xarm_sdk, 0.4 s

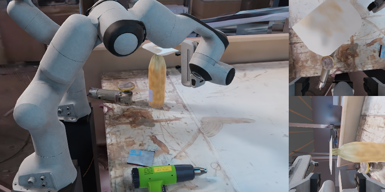R 493 153 315, -57 82 -8, 6 -6 -100, 50. L 311 266 404, -2 3 -100, -2 -100 -3, 78. Camera 283 -1026 781, 4 88 -48, 100 -5 0
right.set_servo_cartesian([493.1, 153.0, 315.5, -94.8, -0.5, 34.9])
right.set_gripper_position(550)
left.set_servo_cartesian([310.8, 265.7, 403.6, -178.5, 1.4, -0.9])
left.set_gripper_position(850)

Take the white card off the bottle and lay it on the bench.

right.set_servo_cartesian([498.0, 177.2, 328.3, -90.4, -0.4, 33.6])
right.set_gripper_position(547)
left.set_servo_cartesian([310.7, 265.8, 403.6, -178.5, 1.4, -0.9])
